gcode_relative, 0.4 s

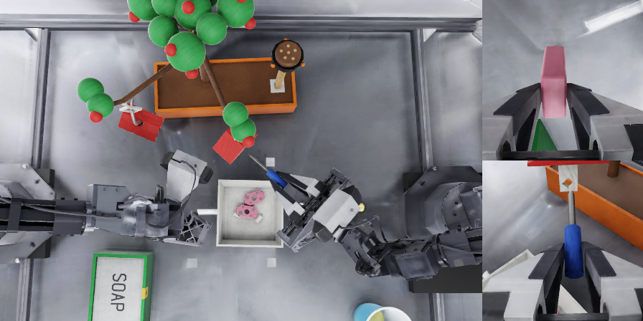R 58 -84 173, 62 70 -35, 75 -66 0, 13. L -12 112 74, -1 2 -100, -38 -93 -2, 18. Camera -6 -5 883, 14 -2 -99, 0 -100 2

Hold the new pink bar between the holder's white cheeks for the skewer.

T1 G91 G1 X0.0 Y0.0 Z0.0 A0.0 B0.0 C0.0 S0.6
T2 G91 G1 X5.6 Y-3.8 Z24.2 A-20.8 B5.6 C-2.4 S5.0
